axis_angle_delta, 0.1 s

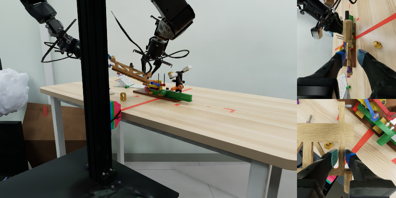R 274 15 104, -5 39 -92, 50 -79 -36, 12. L 181 130 158, 49 -79 -37, -58 3 -81, 22. Camera -400 -547 230, 75 61 -25, 63 -77 0

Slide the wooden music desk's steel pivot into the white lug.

right position: 0.0 0.0 0.0; rotation: 0.06 -0.97 -0.23 0.1; gripper: 0.0
left position: 0.6 -0.3 -0.1; rotation: -0.17 -0.69 0.70 0.6; gripper: 2.1
